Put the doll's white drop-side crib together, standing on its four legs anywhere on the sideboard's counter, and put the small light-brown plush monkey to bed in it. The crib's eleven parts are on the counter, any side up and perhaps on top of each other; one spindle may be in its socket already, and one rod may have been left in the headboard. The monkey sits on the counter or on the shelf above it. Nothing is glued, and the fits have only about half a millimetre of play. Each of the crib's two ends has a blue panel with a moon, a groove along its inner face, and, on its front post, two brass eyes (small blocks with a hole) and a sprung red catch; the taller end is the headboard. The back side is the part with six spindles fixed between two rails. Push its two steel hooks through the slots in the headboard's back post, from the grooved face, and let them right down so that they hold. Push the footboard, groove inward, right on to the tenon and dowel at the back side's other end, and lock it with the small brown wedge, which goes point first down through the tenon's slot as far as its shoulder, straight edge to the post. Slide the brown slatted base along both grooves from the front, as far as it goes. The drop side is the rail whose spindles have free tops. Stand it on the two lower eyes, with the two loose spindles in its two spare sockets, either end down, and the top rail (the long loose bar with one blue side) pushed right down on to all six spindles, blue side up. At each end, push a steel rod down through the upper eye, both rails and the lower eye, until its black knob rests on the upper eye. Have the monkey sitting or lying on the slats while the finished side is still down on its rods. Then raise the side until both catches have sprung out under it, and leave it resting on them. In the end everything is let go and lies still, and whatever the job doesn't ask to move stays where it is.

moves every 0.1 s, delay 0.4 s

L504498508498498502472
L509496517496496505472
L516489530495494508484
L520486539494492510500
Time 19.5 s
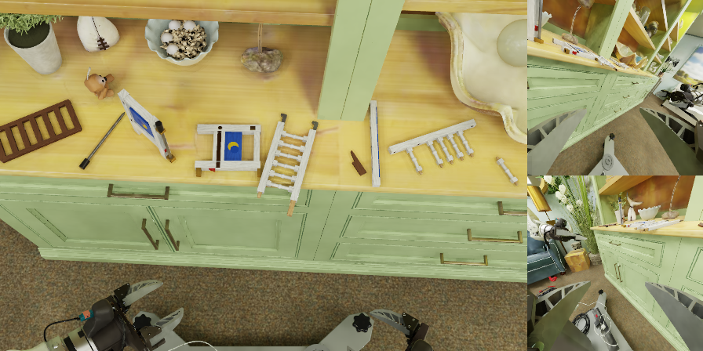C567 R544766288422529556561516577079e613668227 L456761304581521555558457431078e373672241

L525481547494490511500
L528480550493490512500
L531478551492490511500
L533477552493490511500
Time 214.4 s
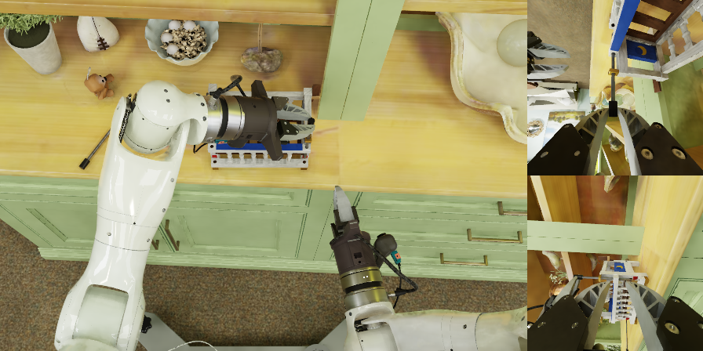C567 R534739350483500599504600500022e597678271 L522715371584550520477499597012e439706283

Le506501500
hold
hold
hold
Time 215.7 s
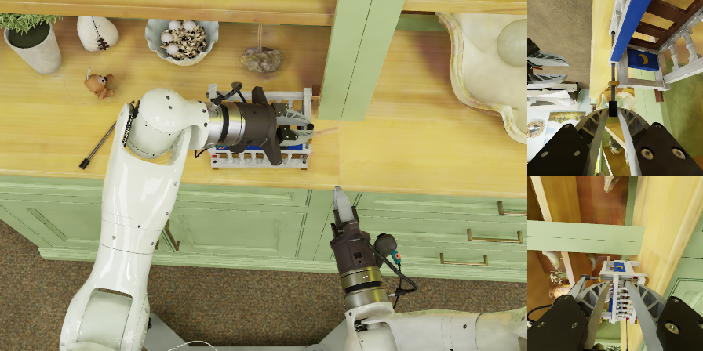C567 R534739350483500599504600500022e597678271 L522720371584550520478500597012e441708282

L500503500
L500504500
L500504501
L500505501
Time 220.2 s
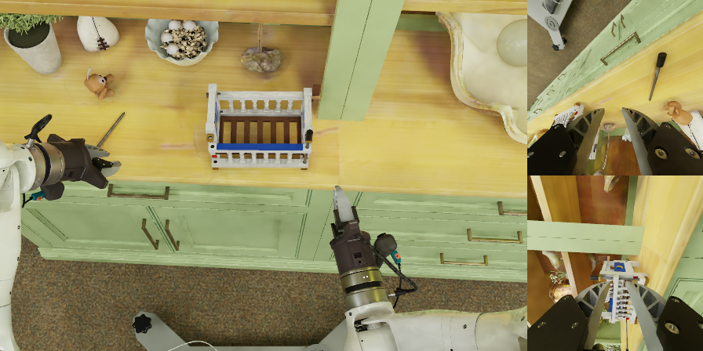C567 R534739350483500599504600500022e597678271 L421743369540581543423504564025e399706261

L491505513498495504500
L496504511499496503500
L498503505
L501502502
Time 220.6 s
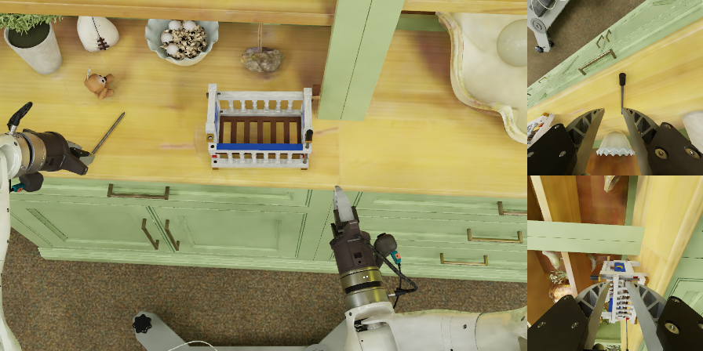C567 R534739350483500599504600500022e597678271 L410748376529586542416502554025e399702266

hold
hold
hold
hold
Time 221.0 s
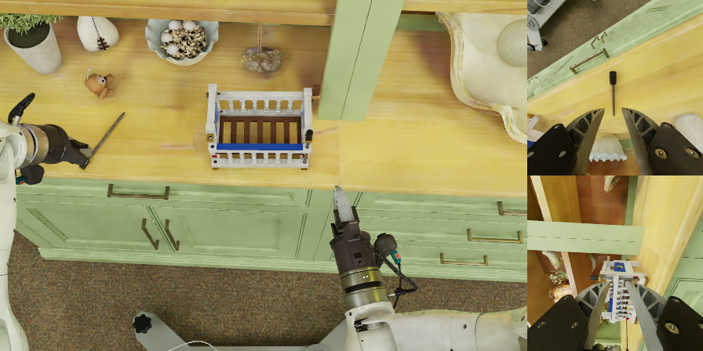C567 R534739350483500599504600500022e597678271 L409748378526587542414500551025e400701269

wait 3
L501510503
L503518505
L505515503
L504512503
L502513504
L503513503
L502509503
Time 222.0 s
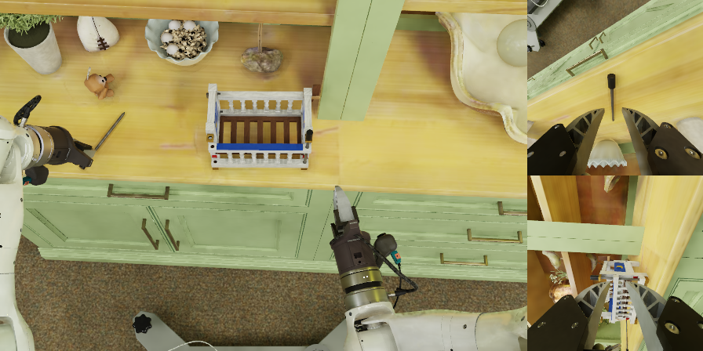C567 R534739350483500599504600500022e597678271 L410754380525587542414500551025e402702270

L501504503
L501503503
L501503503
L501504502
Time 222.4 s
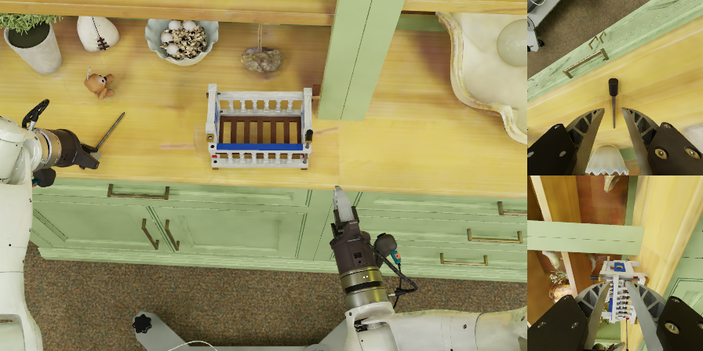C567 R534739350483500599504600500022e597678271 L411759381525587542414500551025e404703271

L501504503
L501504503
L501504503
L501502502500500500474
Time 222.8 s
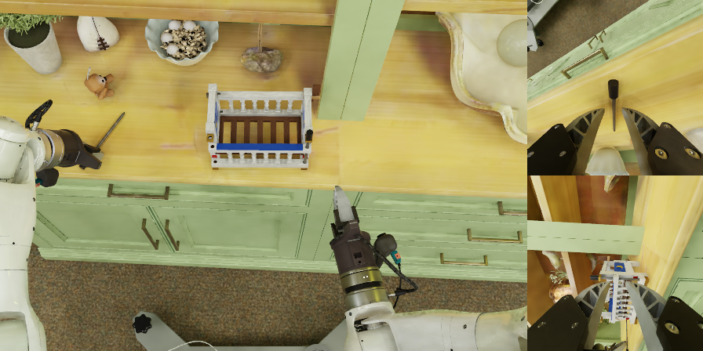C567 R534739350483500599504600500022e597678271 L411760382525587542414500551025e406704272

L500501501500499500475e505502502
L500501499499500499488
L502501499
hold
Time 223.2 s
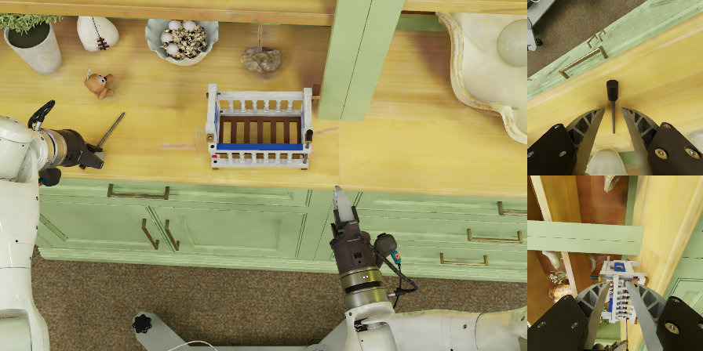C567 R534739350483500599504600500022e597678271 L411761383525587542414500551013e407704273

hold
hold
hold
hold
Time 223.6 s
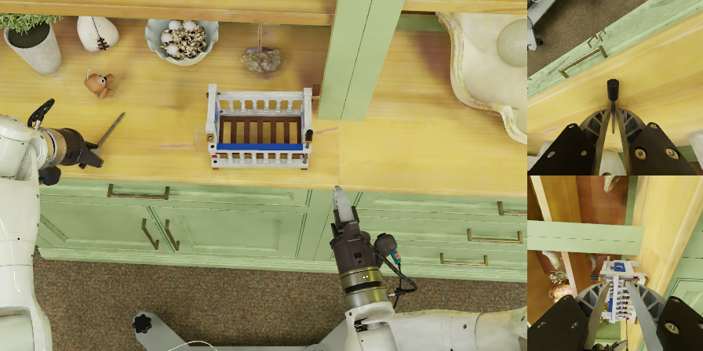C567 R534739350483500599504600500022e597678271 L411762383525587542414500551005e407703273

hold
L500492499
L500483499500500501496
L494476502503504505496
L489475503504507507496
L482475503506511511496
L479474503507515515496
L482473502508517517496
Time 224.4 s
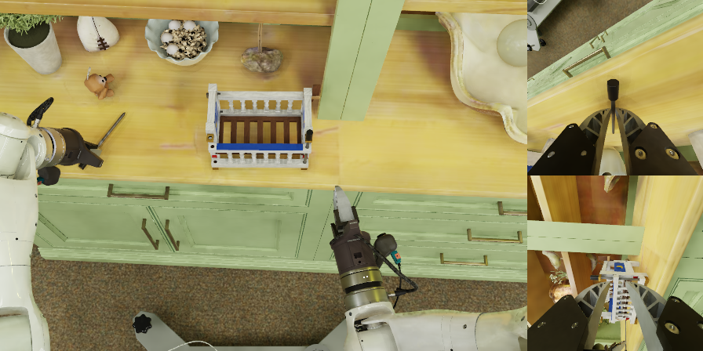C567 R534739350483500599504600500022e597678271 L412757382525588541415499553005e405702273

L486471501508518518496
L492471499508519518496
L496471498508519518496
L501470498508518518496e478483488
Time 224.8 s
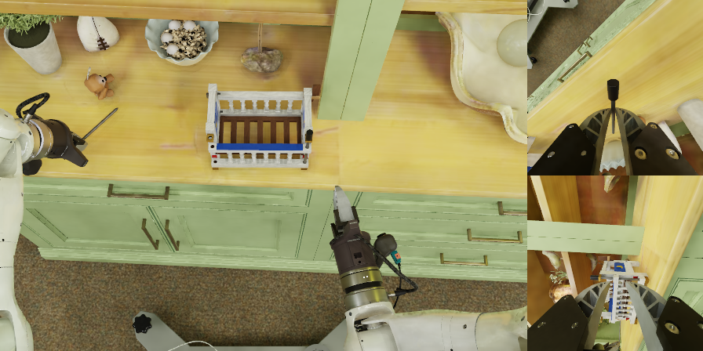C567 R534739350483500599504600500022e597678271 L405748383518588545429480568005e400699271

L505469497508518518496e477481489
L507467497508519519496
L511465498508519519496
L517466498508519518496
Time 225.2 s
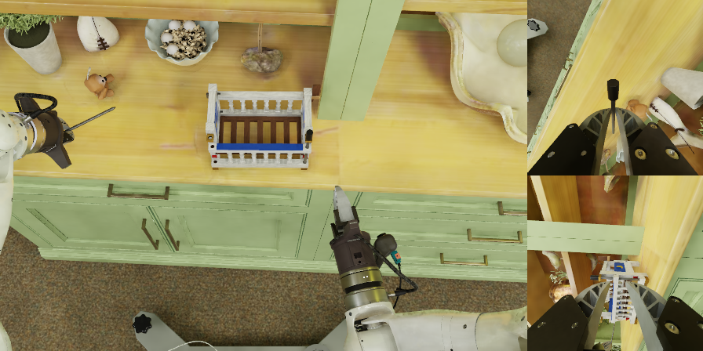C567 R534739350483500599504600500022e597678271 L405738382510586551457458580005e393695267

L520466497508519518496
L523466496509519518496e486480495
L525467496509519518496e487479496
L526468496508520518496
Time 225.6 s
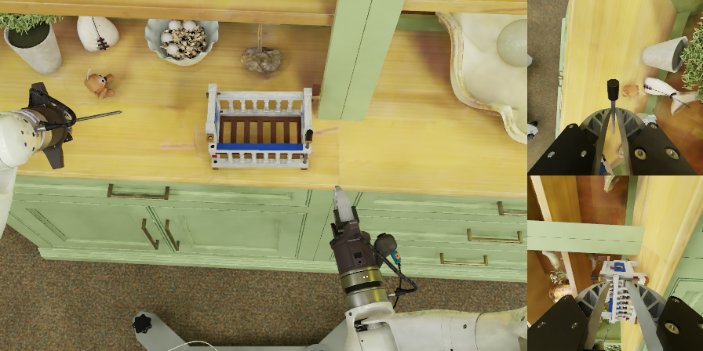C567 R534739350483500599504600500022e597678271 L410726381503582558493443582005e387689264

L529468497508520518496
L532470496509519517496
L534472495509519517496
L536474495508519517496
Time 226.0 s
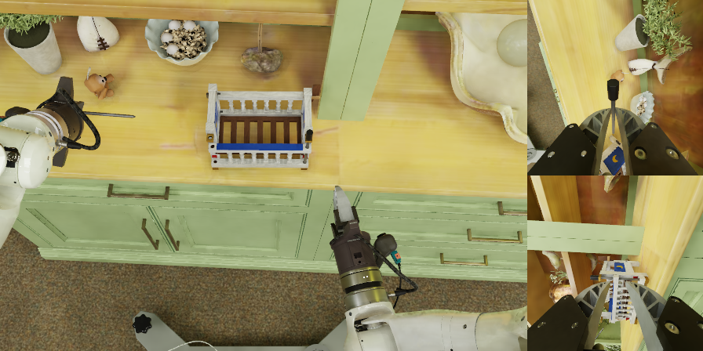C567 R534739350483500599504600500022e597678271 L420714379501575566530437572005e383684263

L537475495508519517496e499487508
L540478496509520517496e499487508
L538479496509520517496
L538483495508519517496
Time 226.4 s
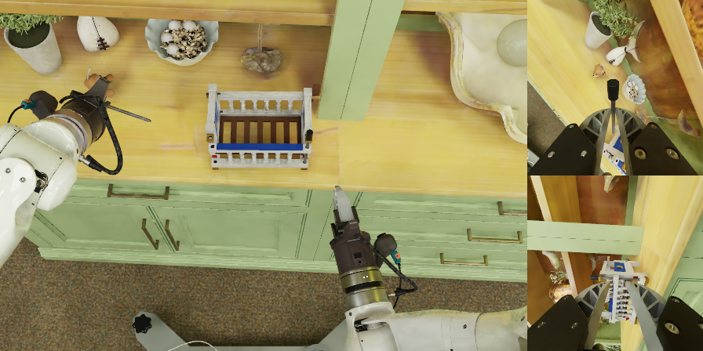C567 R534739350483500599504600500022e597678271 L432704377502568573562442552005e382680264

L540485496508519517496
L541490496508520517496
L540492496509520516496
L539497495508520516496
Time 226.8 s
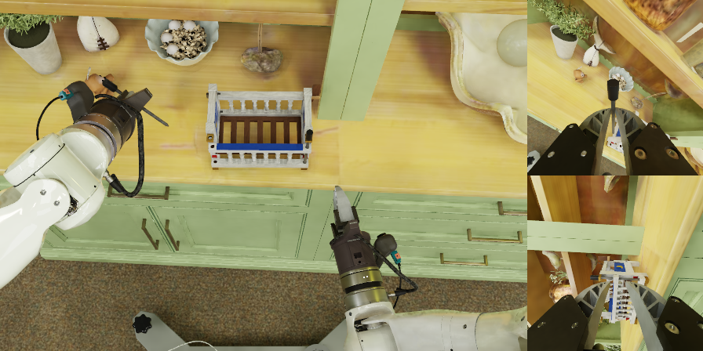C567 R534739350483500599504600500022e597678271 L446697375507561579586457526005e383677267

L538501495507520516496
L533504496506517513496
L529506497506514511496
L522505497505511509496
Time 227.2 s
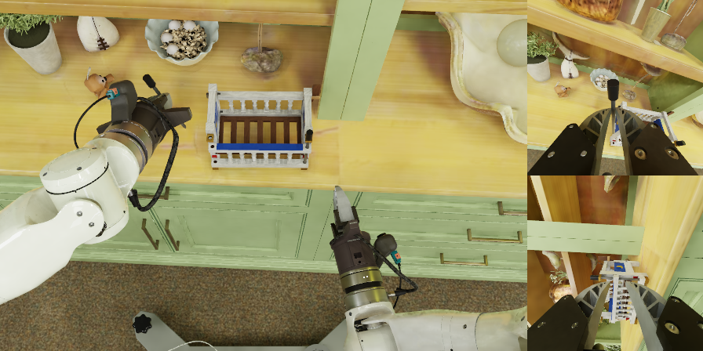C567 R534739350483500599504600500022e597678271 L461696374515555582598479496005e385677271

L518505497503508507496e502495505
L511504498502505503496e500496503
L507506499501503501496
L502503500
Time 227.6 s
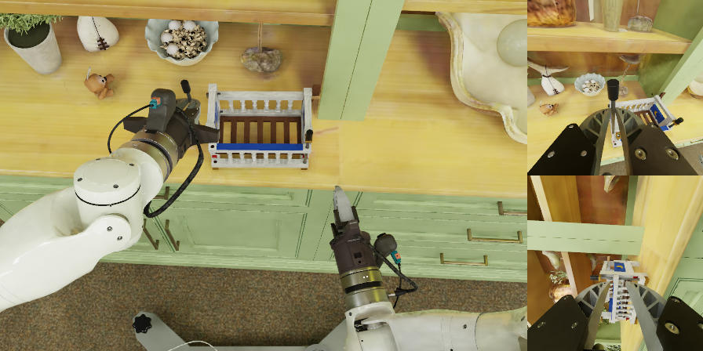C567 R534739350483500599504600500022e597678271 L472699373523552583597497476005e387677273

L501502500
L502499500
L502499499
L502498499
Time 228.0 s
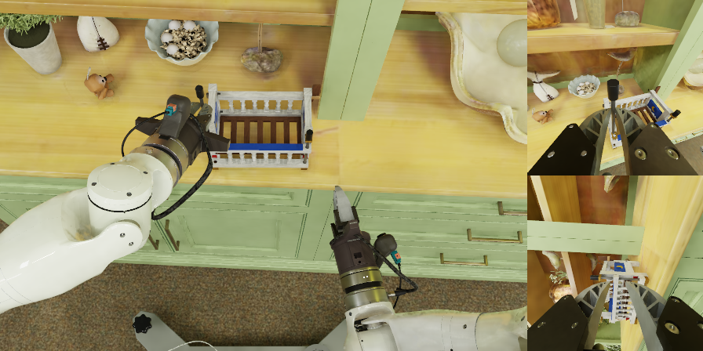C567 R534739350483500599504600500022e597678271 L474701372524551582596500471005e387677274

L502498499
L502499499
L502499499
hold
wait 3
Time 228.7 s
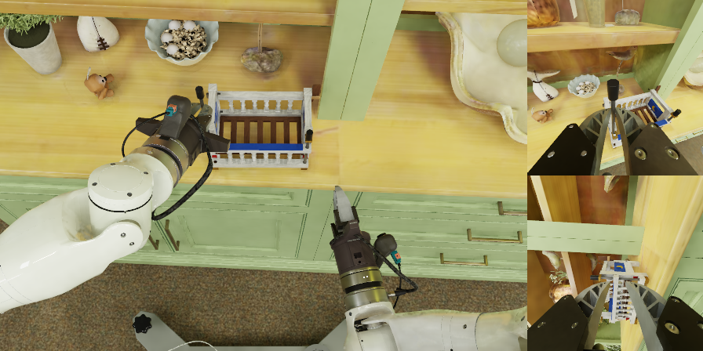C567 R534739350483500599504600500022e597678271 L475701372525551582596500471005e387677274

L501503500
L502506500
L501507500
L500505500
L499503500
L499503501
L499504501
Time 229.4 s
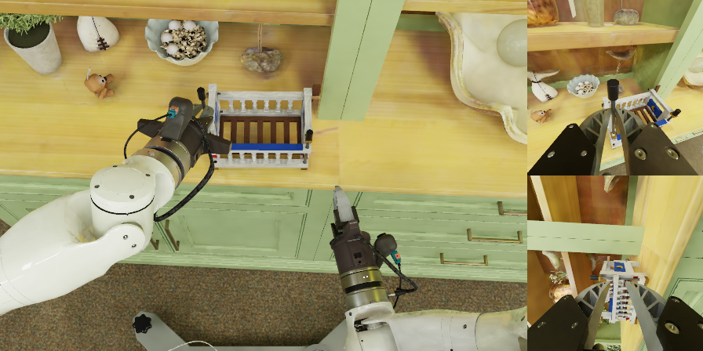C567 R534739350483500599504600500022e597678271 L475702372525551582596500471005e387677274

L499506501
L499506500
L498506500
L499506501
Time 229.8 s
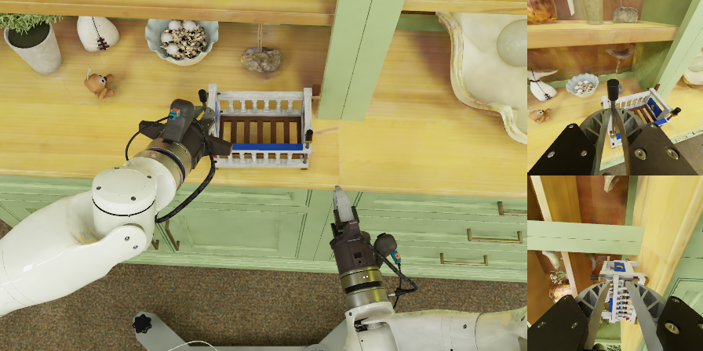C567 R534739350483500599504600500022e597678271 L475703372525551582596500471005e387678274

L498506501
L498504500
L498504500
L498504500
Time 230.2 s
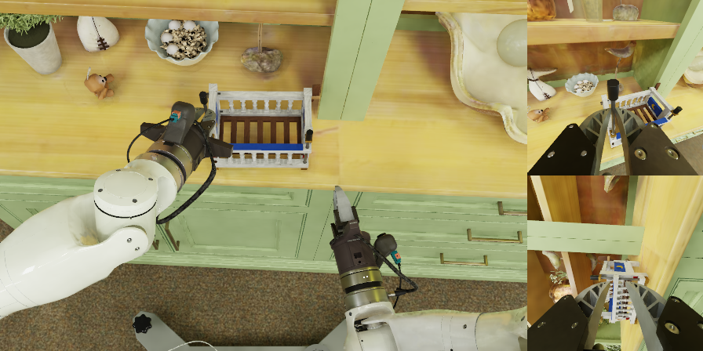C567 R534739350483500599504600500022e597678271 L476705372525551582596500471005e387678273

L498504500
L498504500
L498503500
hold
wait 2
